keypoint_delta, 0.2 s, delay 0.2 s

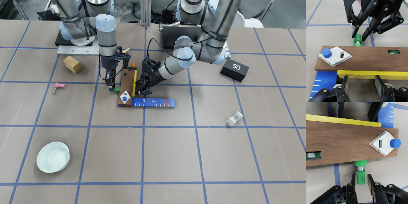R -167 773 534, -1 92 -39, -3 -39 -92, 28. L -41 777 536, -67 74 -1, -1 0 100, 56. Camera 803, 4 86 51, 100 -5 0

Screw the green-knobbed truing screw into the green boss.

R500436498501516540499483462 L500500500500500505500500496
